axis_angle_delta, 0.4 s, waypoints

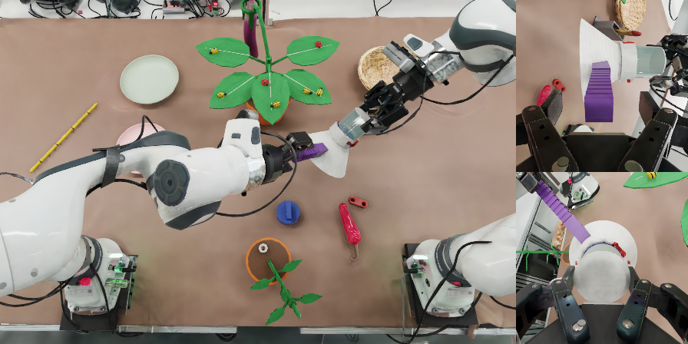R 313 -233 347, -37 70 -61, 87 4 -49, 65. L 202 -72 387, 42 -62 -66, 39 -53 75, 74. Camera -84 17 1053, 35 1 -94, 0 -100 -1

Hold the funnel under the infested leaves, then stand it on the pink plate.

right position: 0.1 0.0 0.0; rotation: -0.10 -0.73 -0.68 0.2; gripper: 2.5
left position: 0.9 -1.0 -1.1; rotation: -0.13 -0.06 0.99 0.1; gripper: 7.4
